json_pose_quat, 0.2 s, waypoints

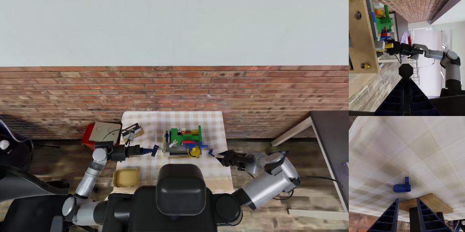R 323 -314 62, 30 41 -86, -81 58 0, 30. L 298 105 321, 18 -97 -15, -8 -17 98, 10. Camera 25 -4 1296, 45 0 -89, -1 -100 0
{"right": {"position": [0.323, -0.314, 0.062], "rotation": [0.233, -0.440, 0.859, 0.118], "gripper": 0.030}, "left": {"position": [0.298, 0.105, 0.321], "rotation": [0.645, 0.758, 0.027, 0.094], "gripper": 0.010}}

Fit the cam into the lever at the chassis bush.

{"right": {"position": [0.323, -0.315, 0.057], "rotation": [0.234, -0.439, 0.859, 0.118], "gripper": 0.031}, "left": {"gripper": 0.000}}
